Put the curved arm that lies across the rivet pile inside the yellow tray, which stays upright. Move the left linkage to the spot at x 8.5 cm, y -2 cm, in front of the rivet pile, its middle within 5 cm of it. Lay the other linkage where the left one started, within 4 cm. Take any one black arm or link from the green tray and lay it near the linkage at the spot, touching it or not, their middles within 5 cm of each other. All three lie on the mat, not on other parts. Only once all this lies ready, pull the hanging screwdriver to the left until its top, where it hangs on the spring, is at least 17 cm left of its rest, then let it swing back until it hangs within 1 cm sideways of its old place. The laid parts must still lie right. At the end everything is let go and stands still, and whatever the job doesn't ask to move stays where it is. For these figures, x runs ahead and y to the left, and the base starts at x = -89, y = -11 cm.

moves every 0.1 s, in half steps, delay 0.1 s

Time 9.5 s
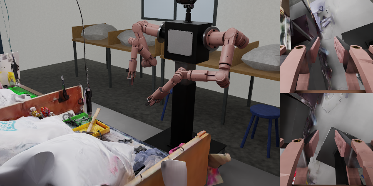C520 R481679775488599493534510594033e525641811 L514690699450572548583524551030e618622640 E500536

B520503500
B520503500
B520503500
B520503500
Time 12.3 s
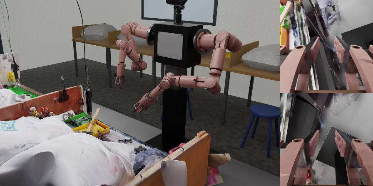C520 R460679746488599493534510594033e504641782 L493690670450572548583524551030e597622611 E500536

B519504500
B519503500
B519503500
B520503500
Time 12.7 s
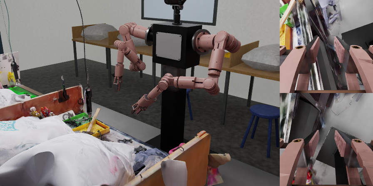C520 R457679742488599493534510594033e501641777 L490690666450572548583524551030e594622607 E500536

B520503500
B520503500
B519504500
B519504500
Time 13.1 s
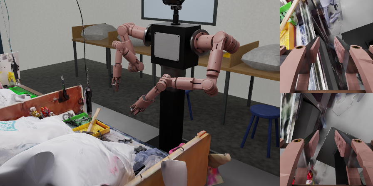C520 R454679738488599493534510594033e498641773 L487690662450572548583524551030e591622602 E500536

B519504500
B519503500
B520503500
B520503500
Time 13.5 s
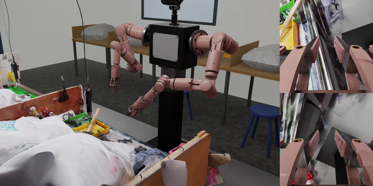C520 R451679733488599493534510594033e495641769 L484690658450572548583524551030e588622598 E500536

B520503500
B519503500
B519504500
B519504500
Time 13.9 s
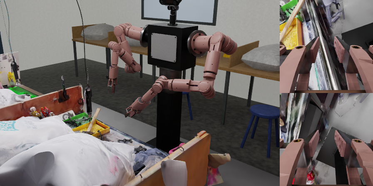C520 R448679729488599493534510594033e492641765 L481690653450572548583524551030e584622594 E500536

B519504500
B520503500
B520503500
B520503500
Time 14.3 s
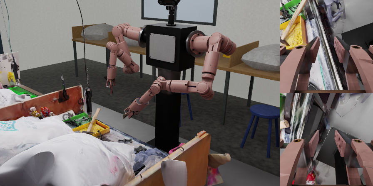C520 R445679725488599493534510594033e489641761 L478690649450572548583524551030e582622590 E500536

B519503500
B519504500
B519504500
B519504500
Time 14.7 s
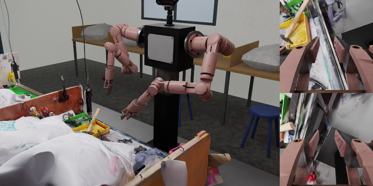C520 R442679721488599493534510594033e486641757 L475690645450572548583524551030e578622586 E500536

B519503500
B519503500
B519503500
B520503500
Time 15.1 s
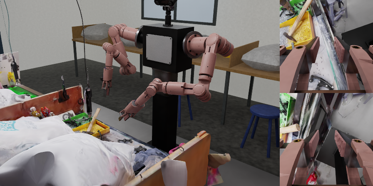C520 R439679717488599493534510594033e483641753 L472690641450572548583524551030e576622582 E500536

B520503500
B520503500
B520504500
B519504500
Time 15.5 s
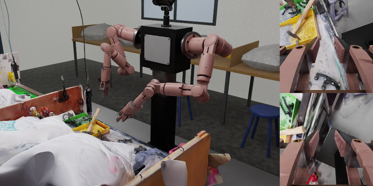C520 R436679713488599493534510594033e480641748 L469690637450572548583524551030e572622578 E500536

B519504500
B519503500
B519503500
B520503500
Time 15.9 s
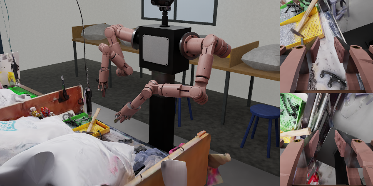C520 R433679709488599493534510594033e477641744 L466690633450572548583524551030e570622573 E500536

B520503500
B520504500
B519504500
B519504500
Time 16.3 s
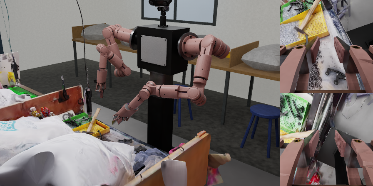C520 R430679704488599493534510594033e474641740 L463690628450572548583524551030e566622569 E500536

B519503500
B519503500
B519503500
B519503501
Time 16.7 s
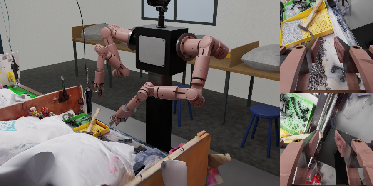C520 R427679700488599493534510594033e471641736 L460690624450572548583524551030e564622565 E500536

B520504500
B520504500
B520504500
B520503500
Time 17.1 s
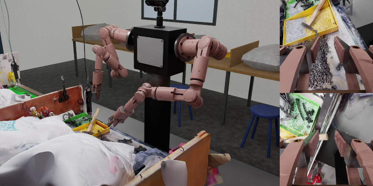C520 R424679696488599493534510594033e468641732 L457690620450572548583524551030e561622561 E500536

B519503500
B519503500
B519503500
B519503500
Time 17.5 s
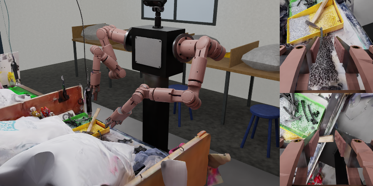C520 R421679692488599493534510594033e465641728 L454690616450572548583524551030e557622557 E500536

B520504500
B515503500
B510502500
B505501500
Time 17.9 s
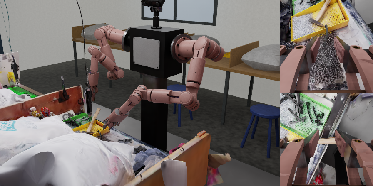C520 R418679688488599493534510594033e462641724 L451690612450572548583524551030e555622553 E500536

hold
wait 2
L491516508
L481532518
L476546526e482538556
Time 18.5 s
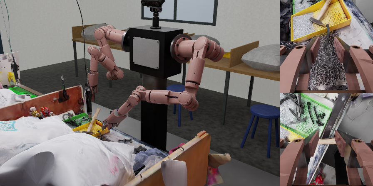C520 R418679688488599493534510594033e461641723 L449692613450572548583524551030e553623555 E500536

L471554533e479542570
L475542532
L481528524
L484524518
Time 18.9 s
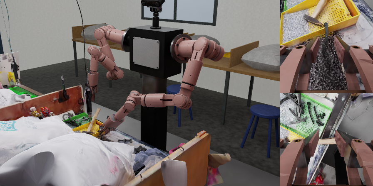C520 R418679688488599493534510594033e461641723 L444703619450572548583524551030e548629566 E500536

L484522515e484510538
L490512510500502500470e492510530
L496498504501500501470
L500498500500500500483
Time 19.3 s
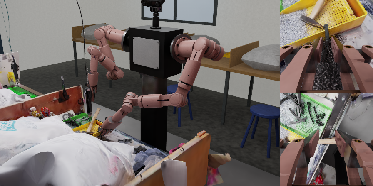C520 R418679688488599493534510594033e461641723 L441706622450572548583525550012e545630572 E500536

L500500500500500500494
L499498501500500500494
L501500501500500500494
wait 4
L500480500
L500462500
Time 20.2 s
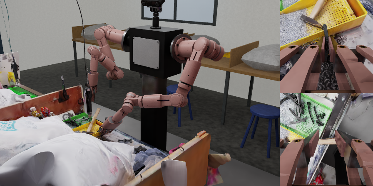C520 R418679688488599493534510594033e461641723 L441705622450572548583524550007e546630571 E500536

L499448504499498499494
L497438511500496497494
L489462538500480492494
L485490559500462483494e487534587
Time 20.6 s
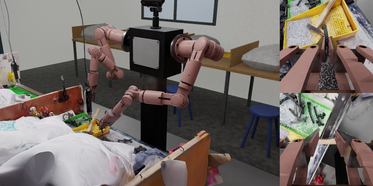C520 R418679687488599493533510594033e461641723 L440695623449573545581522555007e546630572 E500536

L485498579502460482494e481534619
L483500583503460480494
L486508572502466482494
L488512559502470484494
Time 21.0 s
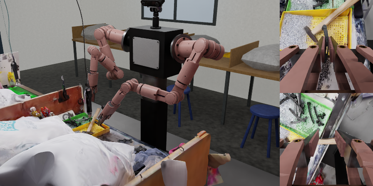C520 R418679687488599493533510594033e461641723 L437695637449581530562511578007e541634591 E500536

L494520537502484493494
L495528518
L500520503
hold
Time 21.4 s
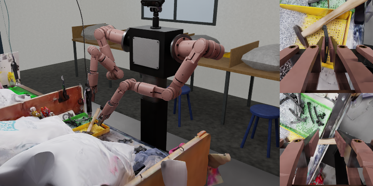C520 R418679687488599493534510594033e461641723 L436701644451583525554508584007e538633601 E500536

hold
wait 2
L500514503
L500528503
L501532501
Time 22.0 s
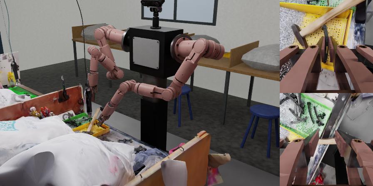C520 R418679687488599493534510594033e461641723 L435703644450583525554508584007e538633602 E500536

L500530503
L501516501
hold
hold
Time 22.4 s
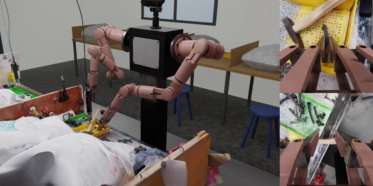C520 R418679687488599493534510594033e461641723 L436708644451583525554507584007e538633603 E500536

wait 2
L500500500500500500516
L500500500500500500516
L500498500500500500513
hold
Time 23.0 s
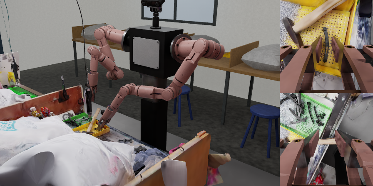C520 R418679687488599493534510594033e461641723 L436708644451583525554507584020e539634603 E500536

hold
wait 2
L510480496
L523462489
L541446477499500499510
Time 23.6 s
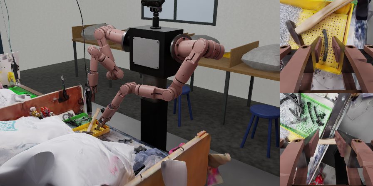C520 R418679687488599493534510594033e461641723 L437704644450583525554507584021e540635601 E500536

L557432464500500497511
L570464443497498491507
L580500425493496484500e539520477
L582512421493494482500e538518482
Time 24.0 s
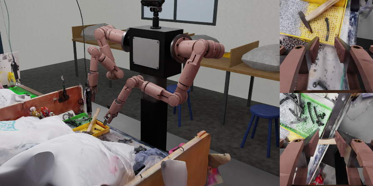C520 R418679687488599493534510594033e461641723 L451695634455586522554506584031e548639594 E500536

L579514423495494483500
L579514421495496483500
L580514419493496482500
L580514419492496483500
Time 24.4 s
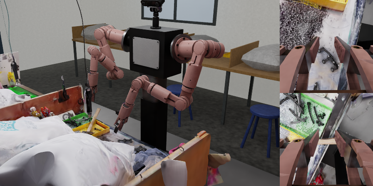C520 R418679688488599493534510594033e461641723 L468699617467593517551503586031e555642588 E500536

L579514421492496483500e537506472
L579514423495496483500e534504475
L575514428496496484500
L555510444495496489500
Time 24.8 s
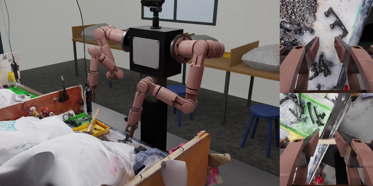C520 R418679688488599493534510594033e461641723 L486702599479597511549501587031e563643581 E500536

L537506464496498493500
L519502482
L504500496
hold
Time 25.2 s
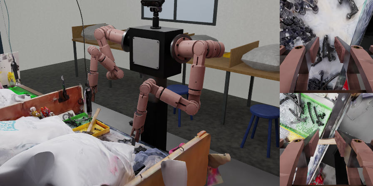C520 R418679688488599493534510594033e461641723 L493704592484598508548501588031e567643578 E500536

hold
L501506499
L503512497
L503516497
L503516497
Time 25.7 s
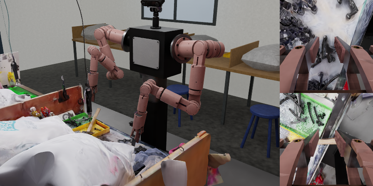C520 R418679688488599493534510594033e461641723 L493705593483598509549500587031e567644578 E500536

L503516500
L500516500
L499516501
L497516503
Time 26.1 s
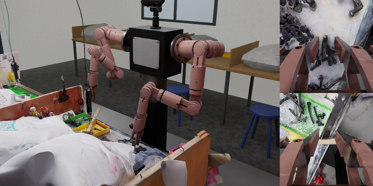C520 R418679688488599493534510594033e461641723 L493709592484598509548500587031e568644578 E500536

L499516501
L499516501
L499508501500500500469
L500500500500500500469
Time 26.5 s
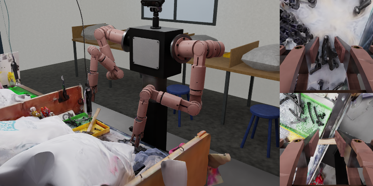C520 R418679688488599493534510594033e461641723 L493713592484598508548501588025e569644578 E500536

L500500500500500500481
L500500500500500500495
L500498500500500500495
L500498500500500500495
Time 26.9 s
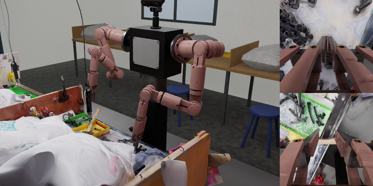C520 R418679688488599493534510594033e461641723 L493713592484598508548501588006e569644578 E500536

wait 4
L500478500
L500458500
L490444510
L480436519
L453460549501498504495
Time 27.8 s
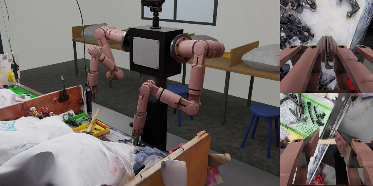C520 R418679688488599493534510594033e461641723 L493704593485599508548500588006e565643579 E500536

L431486572503498506495
L425494581504500504495
L424494582503498506495
L425496581
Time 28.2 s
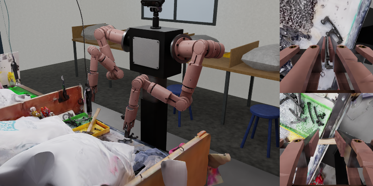C520 R418679687488599493534510594033e461641723 L478701609481598510546500589006e553641587 E500536

L427496582501498504495
L429498577503498506495
L437504570504500504495
L463518542
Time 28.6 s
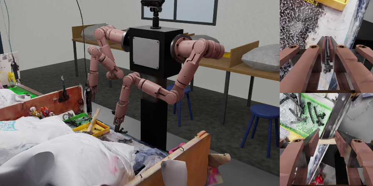C520 R418679687488599493533510594033e461641723 L463701626478597511545500589006e542636597 E500536

L486532517
L496520504
hold
hold
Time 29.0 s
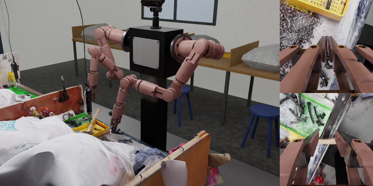C520 R418679687488599493534510594033e461641723 L459706629477597512545500589006e540634600 E500536

hold
L500506500
L500512500
L500514500
L500516500
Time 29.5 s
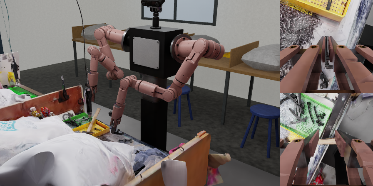C520 R418679687488599493534510594033e461641723 L459707630476596512545500589006e540634600 E500536

L503516500
L503516500
L500514500e499498490
L500514500e497498489
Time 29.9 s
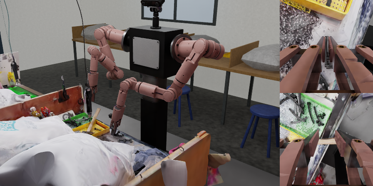C520 R418679687488599493534510594033e461641723 L459710630477596512545500589006e540635601 E500536

L500510497
L501502499
hold
hold
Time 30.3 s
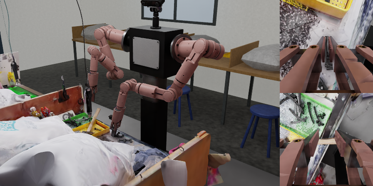C520 R418679687488599493534510594033e461641723 L459712630477596512545499589006e540634600 E500536

hold
L500498500500500500523
L500498500500500500523
L500498500500500500517
hold
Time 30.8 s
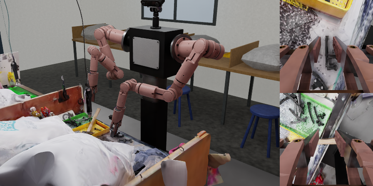C520 R418679687488599493534510594033e461641723 L459712630477596512545499589026e540634600 E500536

hold
hold
hold
R486506488500492497483 L504480499
R472514477499486493483 L509460494
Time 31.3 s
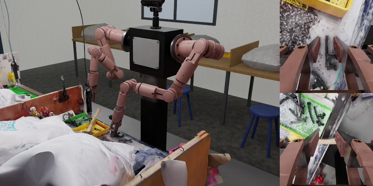C520 R417680687489599493532510594030e460641722 L459711630477597512545500589027e540635600 E500536

R457518467497480489490 L524452485499488499500
R447522460499474487500e420504469 L539450477499476496500
R447530460499474487500e425502478 L554476470499460490500
R450538462497474489500 L564498463499444487500
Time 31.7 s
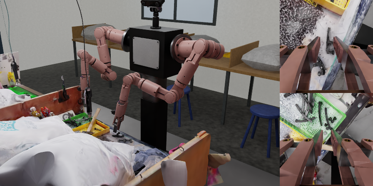C520 R408685679499600491516509598016e449642717 L465701625478597508532500595027e543637599 E500536

R472548474499486493500 L566506464500446486500
R489556486 L563508467500450486500
R499550493 L546504475499462490500
R504542496 L530502485499476493500
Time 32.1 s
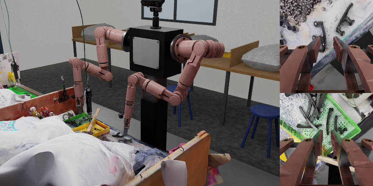C520 R402695674504599490507510599016e443643716 L479703617487599499493500600027e549641603 E500536

R503520497 L514500495500488497500e503500492
R503504500 L503500500e500500486
hold
hold
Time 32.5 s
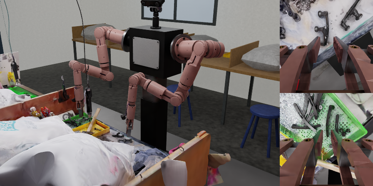C520 R402700674504599491507509599016e445643718 L482703616490599499484499599027e550641603 E500536

hold
R503506500 L499506499
R503514500500498500500 L499514499
R503514497 L499516499
R503514497 L499516499
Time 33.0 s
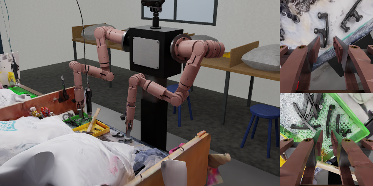C520 R402701673504599490507509599016e445643718 L481705616489599499484499599027e550641603 E500536

R503516500 L500516500
R501516499 L499516499
R501516499 L499516499
R501516499 L500516500
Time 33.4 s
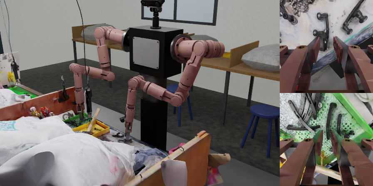C520 R403705673504599490506509599016e446644719 L481708616488599499484499599027e551642602 E500536

R501516499 L500516500e499498487
R501516499 L499516499e499498487
R501508499500498500484 L500508497500500500473
R503500500500498500484 L500502500500500500473
